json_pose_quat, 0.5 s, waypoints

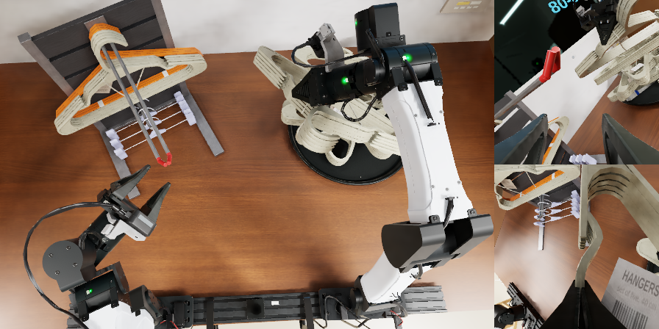R 400 -100 321, 30 65 -70, 37 -75 -54, 4. L 233 176 314, 72 -68 11, -49 -61 -62, 47. Camera 24 13 900, 36 -1 -93, -5 -100 -1
{"right": {"position": [0.400, -0.100, 0.321], "rotation": [0.328, -0.912, -0.130, -0.210], "gripper": 0.004}, "left": {"position": [0.233, 0.176, 0.314], "rotation": [0.030, 0.503, -0.438, 0.744], "gripper": 0.047}}

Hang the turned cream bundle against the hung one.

{"right": {"position": [0.345, -0.040, 0.374], "rotation": [0.438, -0.881, -0.074, -0.165], "gripper": 0.000}, "left": {"position": [0.240, 0.139, 0.289], "rotation": [-0.036, 0.408, -0.506, 0.759], "gripper": 0.046}}
